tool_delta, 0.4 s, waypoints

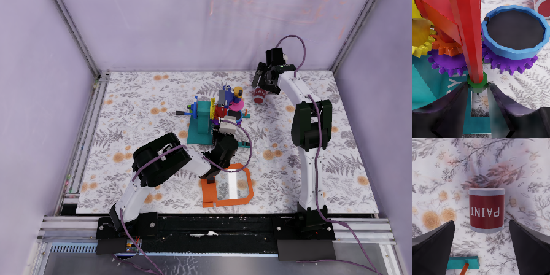R 236 875 772, 1 78 62, 94 20 -27, 68. L 58 894 571, 9 17 98, 99 5 -10, 22. Camera 965, -1 86 51, 100 1 0

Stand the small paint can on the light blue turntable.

R500503503498501500499 L500500500500500500478
